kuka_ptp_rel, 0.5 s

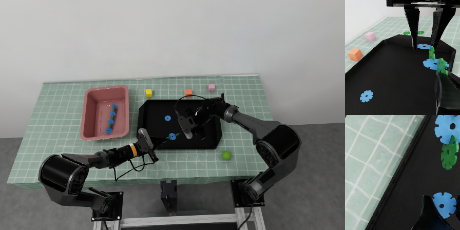R joints 28 97 -61 23 50 -98, 266 -71 121, 4 35 -94, 91 37 17, 31. L joints -25 87 -16 45 -58 -8, 218 41 141, 39 -87 -30, -92 -37 -13, 1. Camera -111 20 932, 49 -3 -87, -8 -100 -1

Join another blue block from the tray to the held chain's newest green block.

R: PTP_REL {A1 1.59, A2 -0.34, A3 -0.26, A4 1.51, A5 0.22, A6 2.59}
R: GRIP(24.8)
L: GRIP(0.0)
